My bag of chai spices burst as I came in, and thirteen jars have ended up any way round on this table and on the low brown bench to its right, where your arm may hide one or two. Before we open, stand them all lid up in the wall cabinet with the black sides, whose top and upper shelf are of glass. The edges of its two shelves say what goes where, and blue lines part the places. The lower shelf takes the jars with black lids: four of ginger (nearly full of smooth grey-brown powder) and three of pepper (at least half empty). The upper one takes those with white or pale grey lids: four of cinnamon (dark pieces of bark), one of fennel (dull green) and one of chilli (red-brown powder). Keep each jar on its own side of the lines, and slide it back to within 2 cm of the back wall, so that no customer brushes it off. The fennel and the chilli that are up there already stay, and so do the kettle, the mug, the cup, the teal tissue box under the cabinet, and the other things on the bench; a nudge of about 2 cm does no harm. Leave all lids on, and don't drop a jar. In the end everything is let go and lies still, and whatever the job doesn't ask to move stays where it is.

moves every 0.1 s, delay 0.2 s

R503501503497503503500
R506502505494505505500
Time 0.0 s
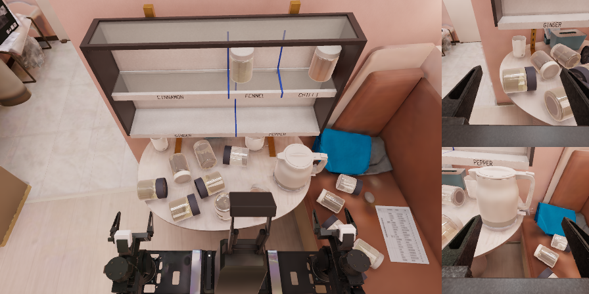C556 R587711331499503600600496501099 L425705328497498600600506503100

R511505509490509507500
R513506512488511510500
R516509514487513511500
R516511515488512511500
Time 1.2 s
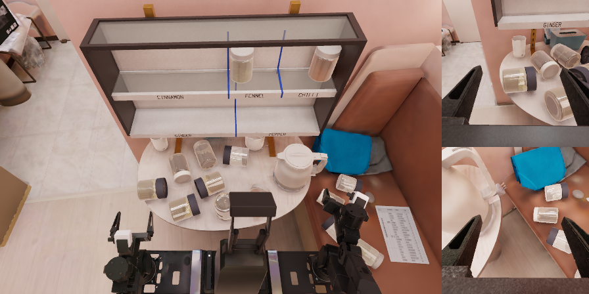C556 R605726349529551581582530452099 L425705328497498600600506503100

R515517511494508508500
R515515512496508507500
R518518516496510509500
R515516512496507507500
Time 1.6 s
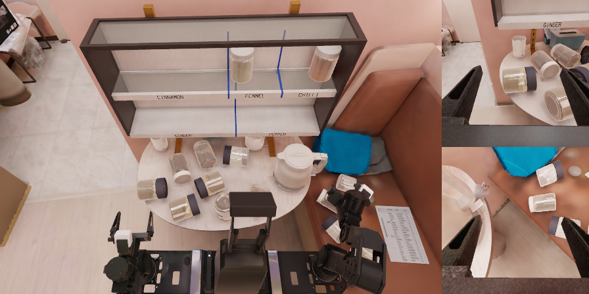C556 R611733355531561572571536439099 L425705328497498600600506503100

R514515510497506506500
R516515513498508507500
R518521516496509508500
R518521516496509508500
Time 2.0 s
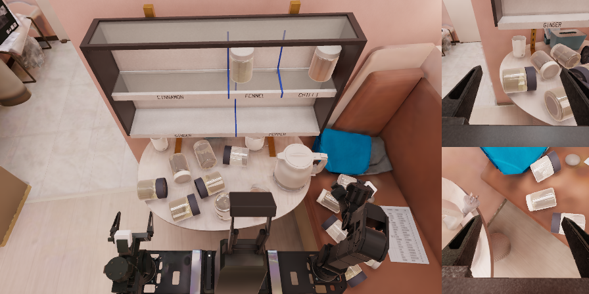C556 R617740360532568566560539430099 L425705328497498600600506503100

R519520516497509508500 L502500503498501501500
R519520516498508508500 L504501505497503502500
R519521516498508508500 L507503511493506504500
R518521515498508507500 L512503515490508505500
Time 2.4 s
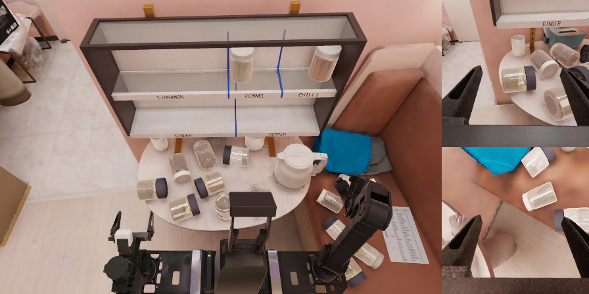C556 R624749366531575558546542422099 L426706330499501600600508501100

R518521515498508507500 L516507519487511506500
R518521515498508507500 L516507521486510508500
R518522515499509507500 L522507521485514509500
R517522515499508507500 L519507521486511508500
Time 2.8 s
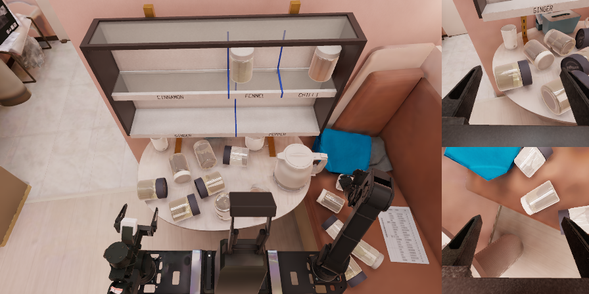C556 R630757372530579553533544416099 L432709337514520597597517483100

R517522515499508507500 L522508520487512508500
R518521515499508507500 L525509518487514509500
R518522515499508507500 L526509517487514510500
R518522515500508507500 L524509517487512510500
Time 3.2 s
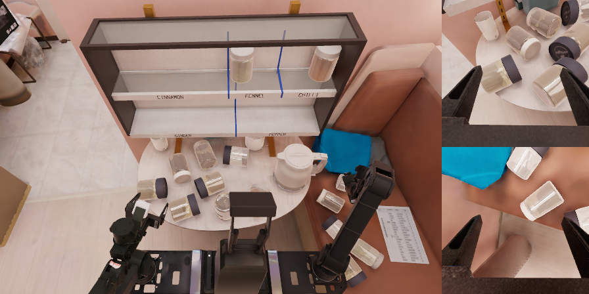C556 R636766378528583548518544412099 L440712344526539588590524463100

R518522515500508507500 L526511516487512510500
R518522514499508506500 L526511516487512509500
R518522515500508506500 L526511515488512509500
R518522515500508506500 L526511516488512509500
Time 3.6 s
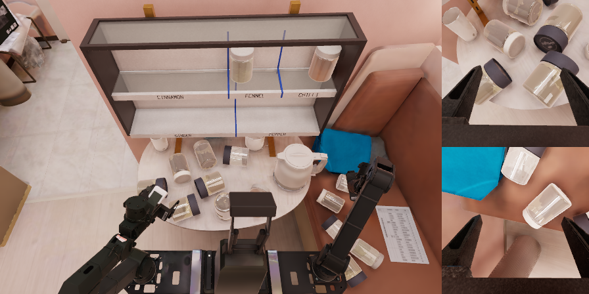C556 R642774383525586544506544411099 L449715349532555577580527447100

R519523514500508506500 L526511515489512510500
R518522514500508507500 L526511516489511510500
R518522514500508507500 L526511515490511509500
R518522515500508506500 L526512516490511508500
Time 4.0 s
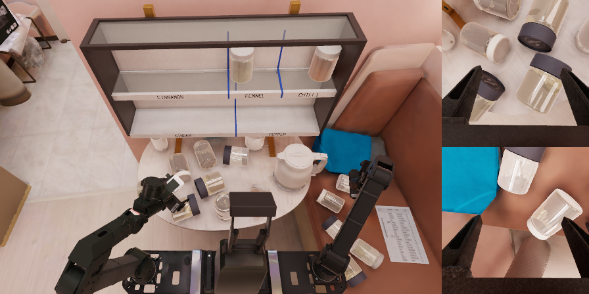C556 R648784388522589541491544410099 L458720355535571561567527431100

R518522515501508505500 L525513515490511508500
R517520513501508505500 L523512514491510508500
R512513508500505504500 L517508509494507506500
R510510507500504503500 L513506507496505504500
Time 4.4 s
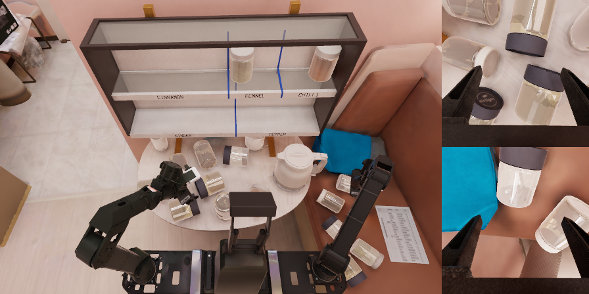C556 R654793393519590539478542412099 L467725361534582546553524419100

R510509507501504503500 L510506505496505503500
R509509507501504502500 L509505505497504503500
R508508504500504502500 L507505504497503503500
R506506503501503502500 L507504503497503502500
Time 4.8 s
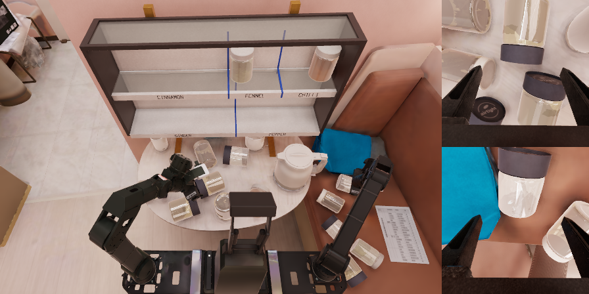C556 R657797396517591538472541414099 L471727363533586540546522414100

R506504503 L506503503498503502500
R506505503500502501500 L506503503498503502500
R506505503500503502500 L506503502498502502500
R505504503501502502500 L505504502498502502500
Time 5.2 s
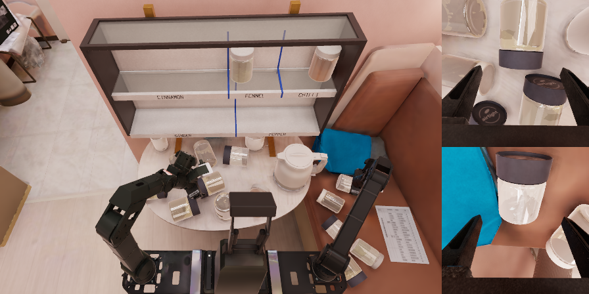C556 R658800397516591537468541414099 L473728365531588536543521412100

R504502501 L503502501
R503500500
R502499500
R502499500
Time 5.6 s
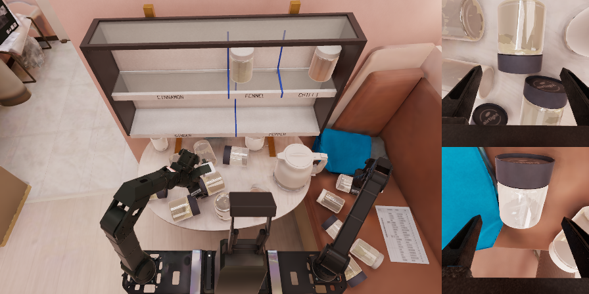C556 R659801398515591538466541415099 L474729365531589534541520411100

R502499499
hold
hold
hold
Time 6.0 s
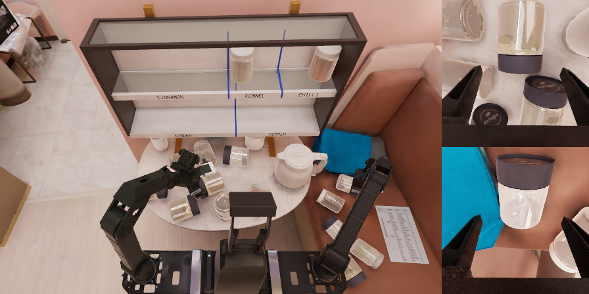C556 R660801398516591538466541415099 L474729365531589534541520411100

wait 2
R502513505500501500500 L504511504
R503528510 L508522508
R502533509499501500500 L508526508
R501534511 L508529508
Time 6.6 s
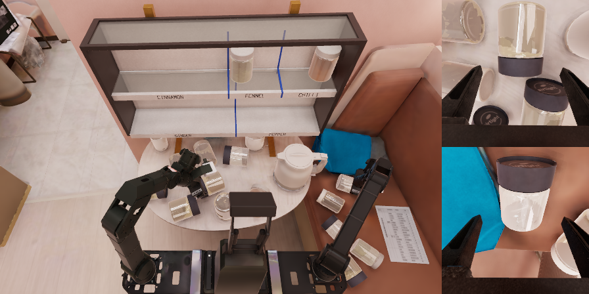C556 R661805400516591538465542416099 L476732367531588535540521411100

R503533515 L510530510500501500500
R506534518 L510534510
R503525511 L506524507
R500512505500500499460 L505517505
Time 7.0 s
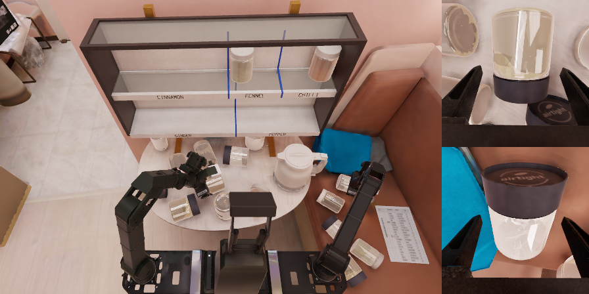C556 R663818404516591538464541416099 L480743371532589534539521410100

R499501503500500499460 L505514505
R498500501500500500460 L504509504500500500460
R498500501500500500460 L500506500499499500460
R498492500500500500460 L500501500500499500460
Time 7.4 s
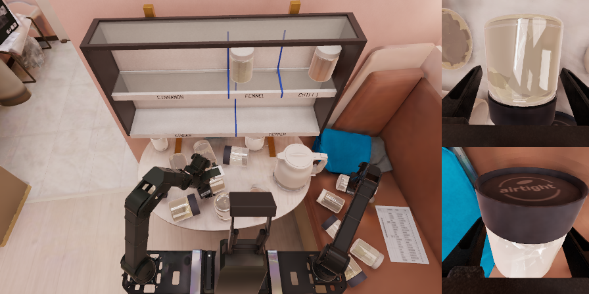C556 R663821405517591538464541416084 L482749373531589533538520410086

R498484500499500500460 L500500500500499500460
R500471502 L500492500500500500460
R502461506 L500484500500500500460
R503463507 L500473500
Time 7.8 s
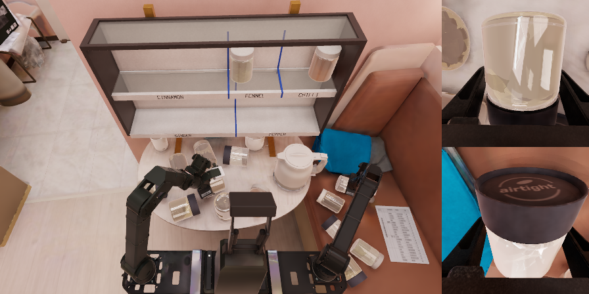C556 R662818403515593535463538415084 L482749373531589533539520410085

R502470504 L502462503
R501485501 L503467505503500497490
R500494500 L502479505503500498490
R501498500 L501487502
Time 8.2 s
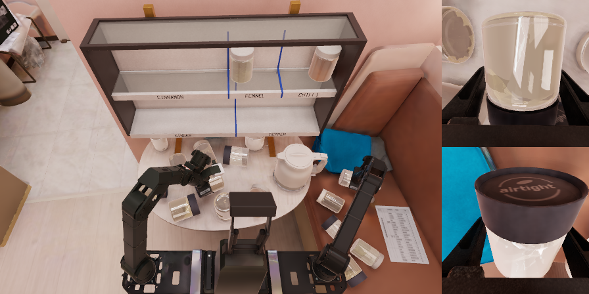C556 R662806406516592537464540416084 L481740372530590532539519410085

R501498501 L501488502
R501498501 L501486504
R502498501 L501488503
R501498501 L501491503
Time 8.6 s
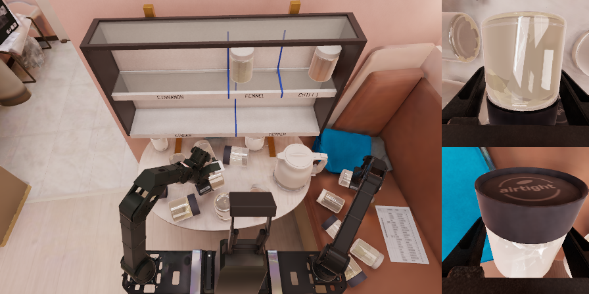C556 R662807405516592536464540416084 L481737372530590531539518410085

R501498501 L501494503
R501498501 L500495503
R501498501 L500495503
R501498501 L501495502
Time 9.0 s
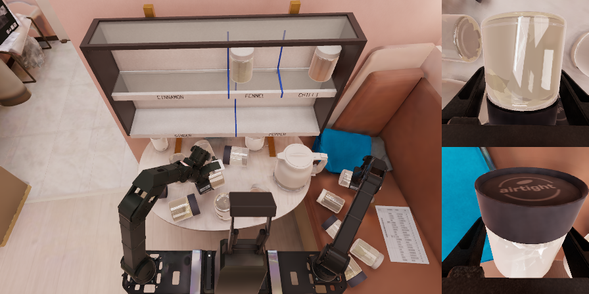C556 R662806405516592537464540416084 L482736372530590531539519410085

L501496502
L500497502
L500498502
hold
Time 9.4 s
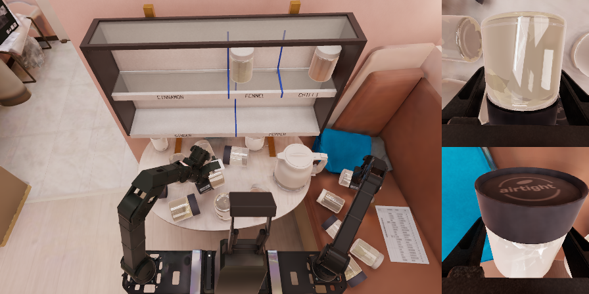C556 R662806405516592537464540416084 L482735372531590532539519410085

hold
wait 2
R496487500501497497490
R491474500502494495490
R487463502503493493490
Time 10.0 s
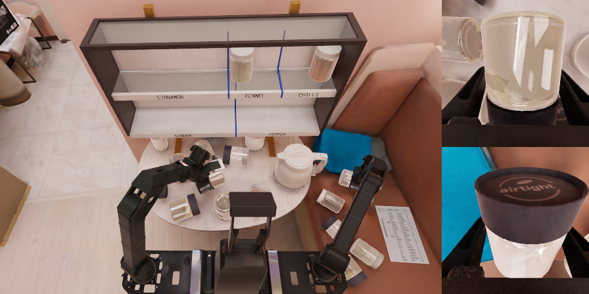C556 R662804405517591537467541415084 L482735372531589533539519410085

R485461503503492492490
R483463502502492492490
R487477500501495495490
R487477500502494496490
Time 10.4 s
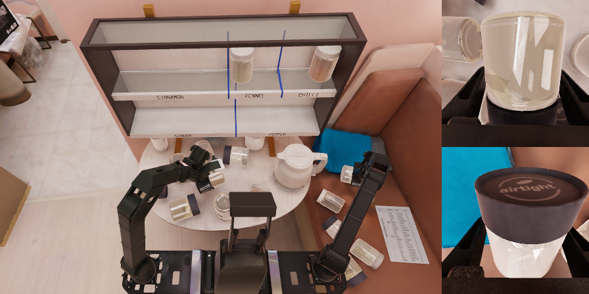C556 R658789405523588542480547414084 L482735372531589533539519410085

R486472499502493494490
R484465500503493492490
R487472503503494494490
R487474502503494495490
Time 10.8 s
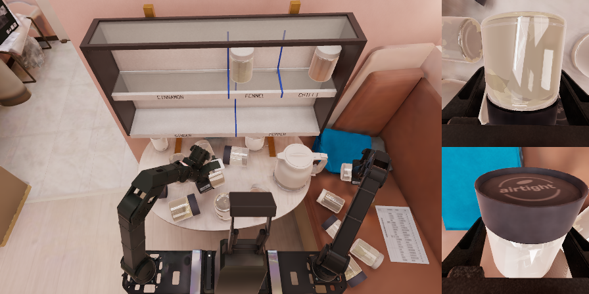C556 R654780404526585546490550414084 L482735372531589533539520410085

R486472499502494494490
R484466499503493492490
R487473502503494494490
R488473502503495494490
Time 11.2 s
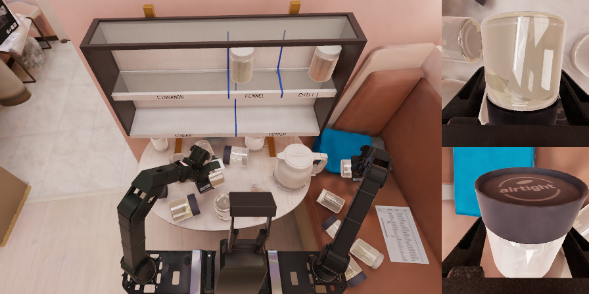C556 R649767404530580552503553416084 L482735372531589533539520410085

R486471499503494493490
R482465500504492492490
R487473501504494494490
R488474501504495494490 L500498501501501502490
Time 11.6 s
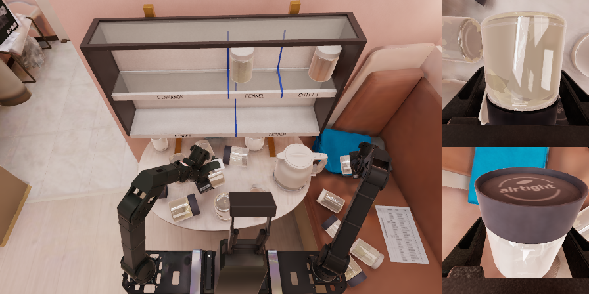C556 R645757403533576556514555418084 L482735372531589533539520410085

R486471499503494493490 L500496502502503504490
R482465499504492492490 L500496501503505505490
R487472501504494494490 L500498500502503503490
R488473500504495493490 L499497500502504505490
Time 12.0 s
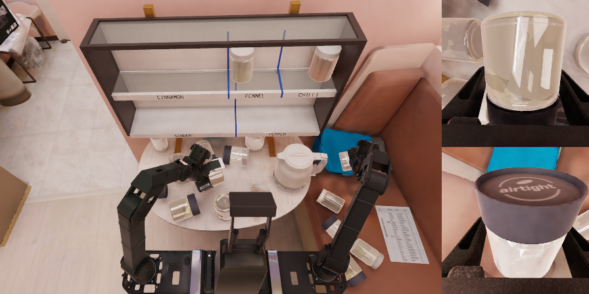C556 R640745403534570562526557422084 L481733374528589535535524410085

R486471499504494492490 L498494501504507508490
R482465499505492492490 L499492502505508508490
R487472501505494494490 L500495501503505505490
R487473501505495494490 L500495501503505506490
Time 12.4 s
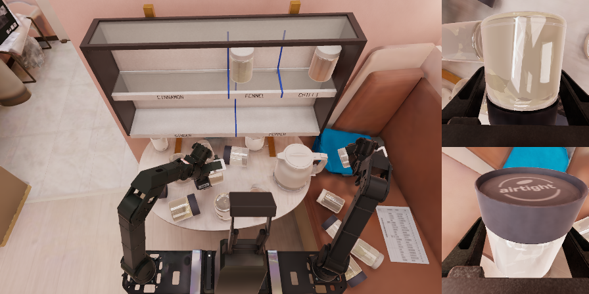C556 R635732402536562570539558428084 L480731375523590538525533409085

R484471499504494492490 L498494501504507508490
R481465499505493491490 L499493502504507509490
R486472500505494494490 L499495501503505506490
R487474500505494494490 L500495501503506506490
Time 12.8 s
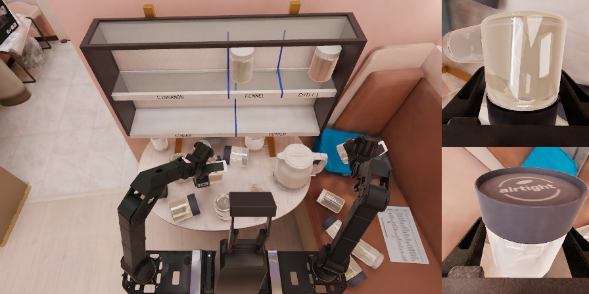C556 R631723401537556575549556434084 L479729376517589541515539409085

R485471499505494492490 L498494501504507508490
R480464498506493491490 L499492502505507509490
R485472500505494493490 L500495501503505506490
R484475499505494493490 L500495501503505506490
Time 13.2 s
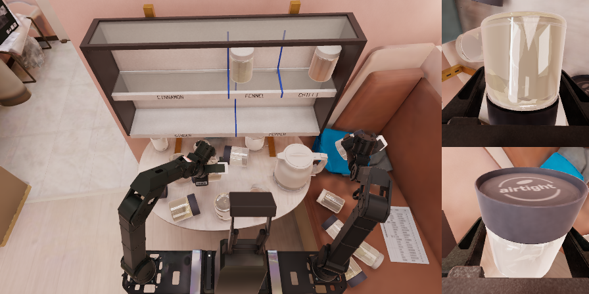C556 R625712400536547581560554441084 L478726378512588546503546411085

R480474498505493492490 L497493502504507509490
R475467497506492491490 L498492502504508510490
R484476499505495494490 L500495501502505506490
R481481498505494494490 L500494501503505506490
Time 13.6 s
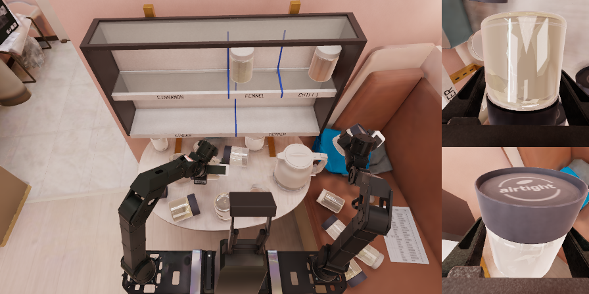C556 R618700398533537587572550451084 L478723379507586550489550414085

R475481497505493491490 L497493502505507510490
R472479497505492491490 L498493502504507510490
R472479498506492492490 L498490503505509511490
R472482497506493492490 L498487505507511514490
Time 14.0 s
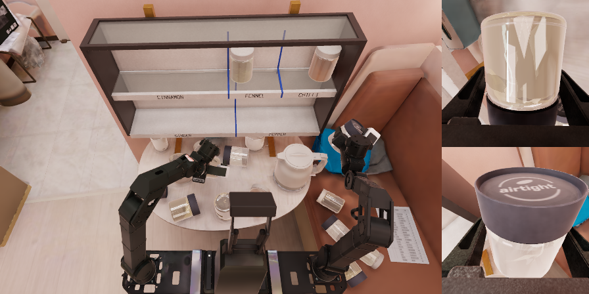C556 R611694397529530591580544459084 L477720381502584554477553418085

R468485496506492492490 L498486505507511515490
R467487496505492492490 L498485504507511515490
R467488497505492492490 L498485504507511515490
R467489498506491492490 L498485505507511515490
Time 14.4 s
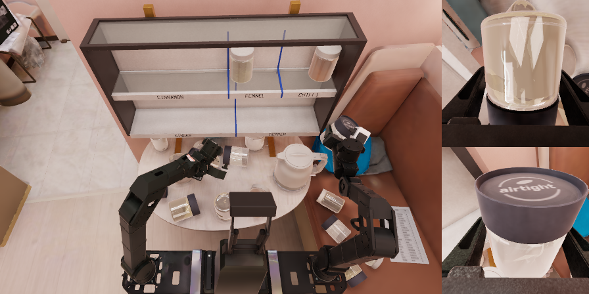C556 R600688395524521595588536470084 L475715383494578562453553429085

R466490498506491493490 L499485506507511514490
R466492499505492493490 L499484506507510514490
R465493500505491493490 L498484506506510515490
R465495500504491493490 L499484505506510516490
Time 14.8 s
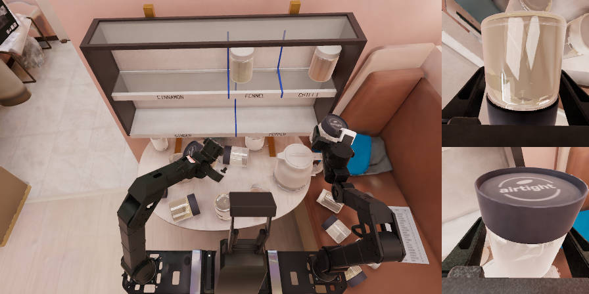C556 R587684394514511598595526483084 L474708386488569572429545445085

R465500501503492493490 L499483506507510515490
R464502502503492493490 L500483507507510515490
R464505502503492493490 L499484507506509516490
R465507502503493494490 L499485507506509516490
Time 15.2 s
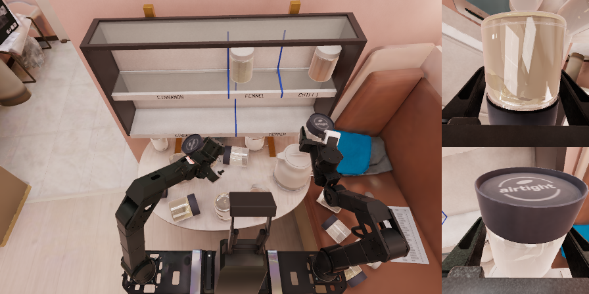C556 R576683394506505600598517493084 L473701389485560579415533459085

R466510503502493494490 L500484507506509516490
R466511504502493493490 L499483507506509516490
R466513509501494493490 L499485514505509515490
R466515514501494494490 L498486520505508514490
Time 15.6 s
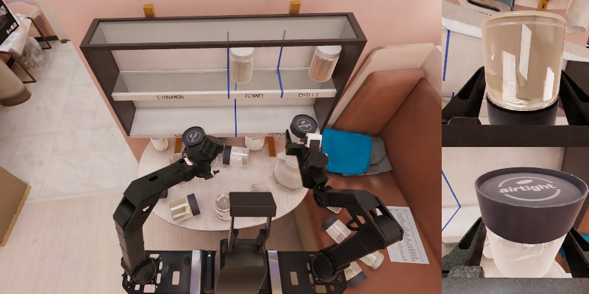C556 R563686394498501600600507502084 L473694393484550585404513475085

R474513524501495496490 L497493530504504509490
R482509532501497498490 L498500536502501504490
R491503523 L498503525
R496500525 L498505525
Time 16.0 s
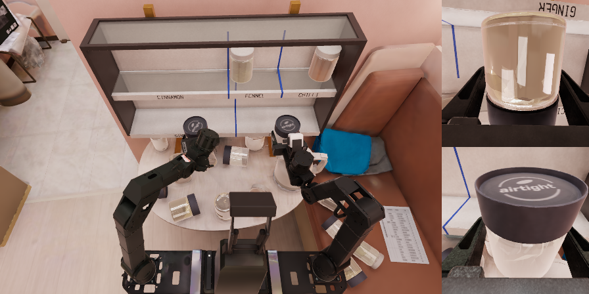C556 R553692402492502600600499508084 L473690403486543589401501483085

R498499532 L498504531
R499502538 L497504537
R499505539 L496506538
R498503539 L497507537
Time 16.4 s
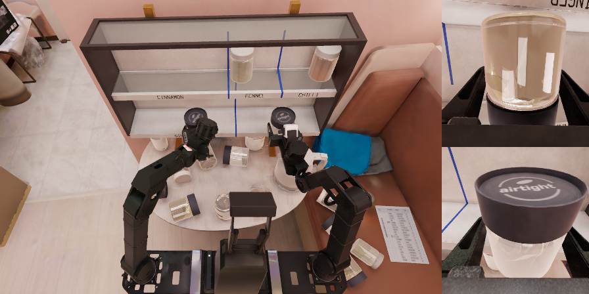C556 R552693415492502600600499508084 L472691416485543589401501483085

R499501537 L497506535
R499500523 L498503522
R499501519 L499504518
R498501519 L499504517
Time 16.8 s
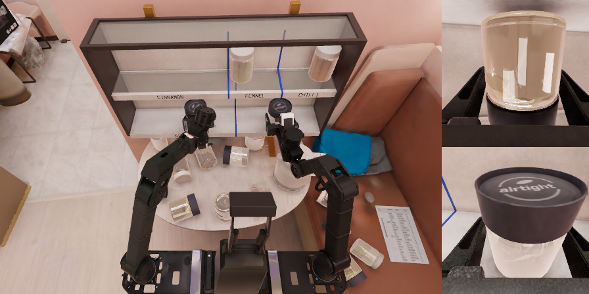C556 R552694426493502600600499507084 L471693427485543589402501483085

R499502519 L498506518
R499503516 L498507515
R498501513 L499505512
R498500511 L499504510
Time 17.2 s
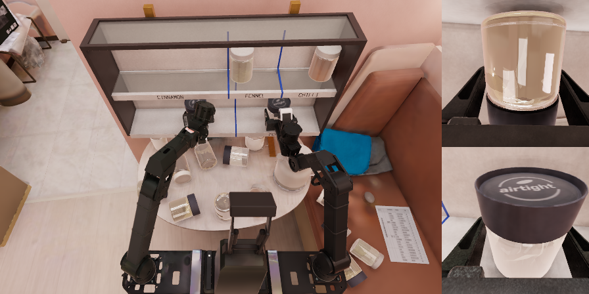C556 R552696432493502600600499507084 L471694433485543589401501483085

R498500509 L499503508
R499501509 L499504508
R499500509 L499504508
R499500509 L499504508
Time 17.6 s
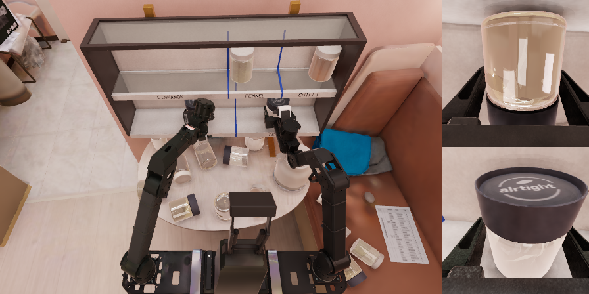C556 R552696436493502600600499507084 L470695436485543589401501483085

R499500506 L500503505
R499500503 L500503502
R499499502 L500502500
R498499501 L500502500
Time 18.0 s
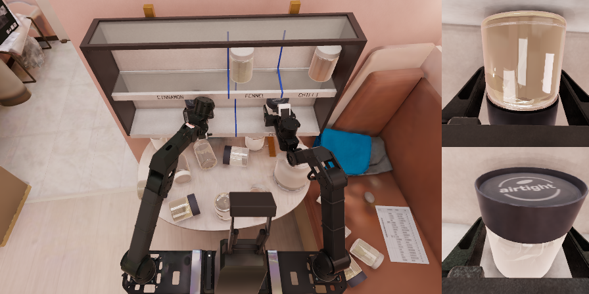C556 R552696437493502600600499507084 L470695438485543589402501483085

R499499501 L500502500
R498499501 L500502500
L500502500
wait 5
R500500500500500500514
R500500500500500500511
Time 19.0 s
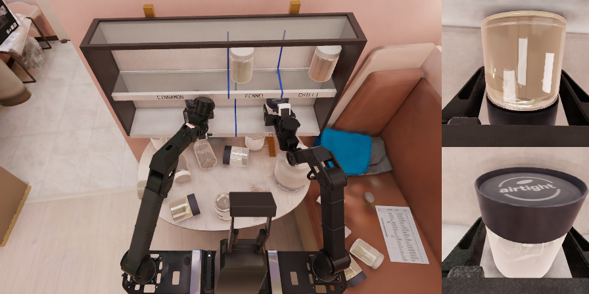C556 R552696438493501600600500507084 L470696438485543589401500483085

R499500500500500500509
R497503499
R498503484
R500501469
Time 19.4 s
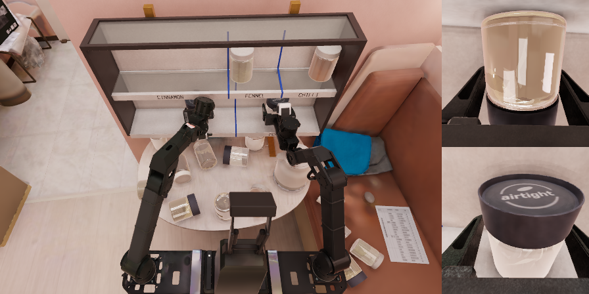C556 R552695438492500600600500508094 L470696438485543589401500483085

R501500467
R503501466
R505503464
R506504461
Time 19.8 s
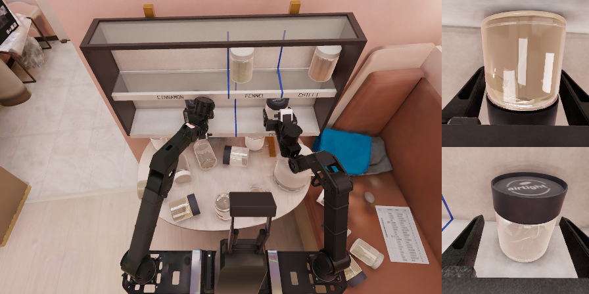C556 R552694425492499600600500508094 L470696438485543589401500483085

R504502471
R513503476498501497505
R523504477497503495505
R523503480497503495500
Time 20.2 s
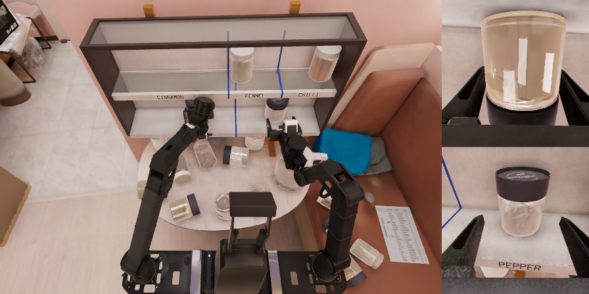C556 R554693415492500600600500508096 L470696438485543589401500483085

R527502484497503495500
R532504485496504494500
R539504484495506493500
R528503488497504495500
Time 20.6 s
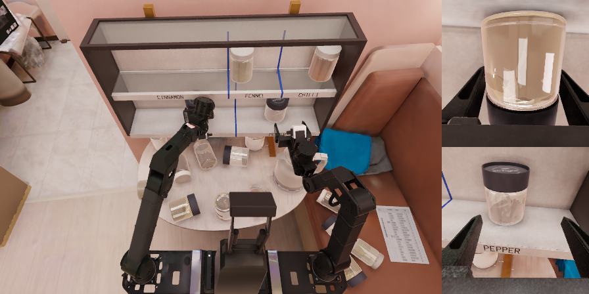C556 R565693408496503600600493504098 L470696438485543589401500483085

R529503488497504495500
R533505487496504494500
R526504490497504496500
R526502490497505496500
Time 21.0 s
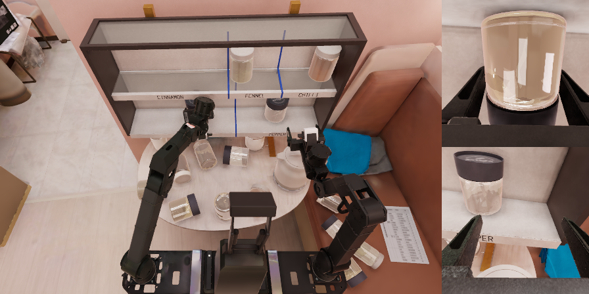C556 R576693404501506600599486499098 L470696438485543589401500483085

R530504488496505494500
R525503490497504496500
R525502489497504496500
R531504486496505495500
